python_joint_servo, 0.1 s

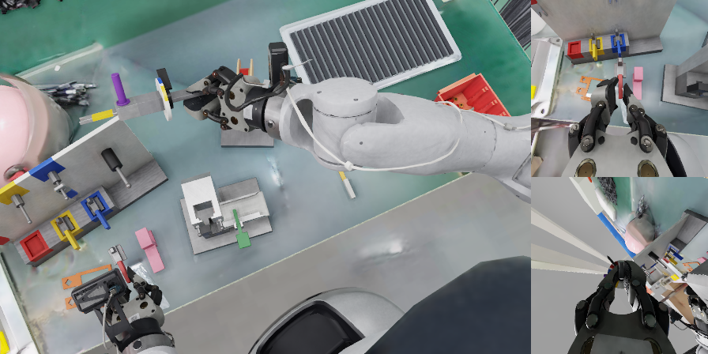R joints -50 -46 48 -118 95 18 -43, 521 -95 272, 82 43 -39, -54 33 -78, 7. L joints 91 -51 -54 -124 69 36 -34, 395 170 104, 83 -11 -54, -17 -98 -5, 7. Camera 224 2 891, 20 -16 -97, -62 -78 0
right.servo_j([-0.879, -0.803, 0.846, -2.061, 1.661, 0.306, -0.752])
right.gripper.move(0.007)
left.servo_j([1.596, -0.891, -0.949, -2.160, 1.203, 0.631, -0.591])
left.gripper.move(0.007)

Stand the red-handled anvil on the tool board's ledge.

right.gripper.move(0.000)
left.servo_j([1.517, -0.896, -1.053, -2.059, 1.108, 0.584, -0.582])
left.gripper.move(0.000)
